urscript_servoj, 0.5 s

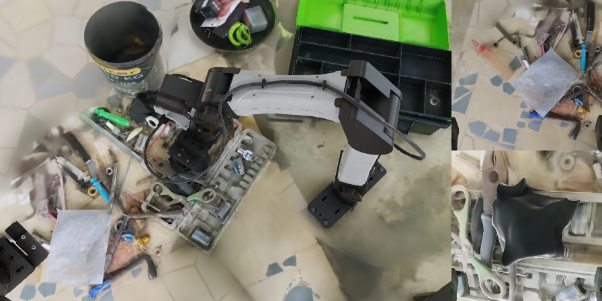R joints 32 97 73 -55 -10 18, 277 -61 115, 6 25 -97, 26 -94 -22, 98. L joints 14 79 100 -85 6 10, 276 320 320, 46 0 -89, 3 -100 2, 98. Camera -3 106 1023, 24 -22 -94, -67 -74 0
servoj([0.5630, 1.6958, 1.2679, -0.9546, -0.1758, 0.3199]) # right
rq_move(0) # right
servoj([0.2393, 1.3712, 1.7538, -1.4893, 0.1080, 0.1828]) # left
rq_move(0) # left

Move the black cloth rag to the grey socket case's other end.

servoj([0.5888, 1.7847, 1.1117, -0.6755, -0.1729, 0.4637]) # right
rq_move(13) # right
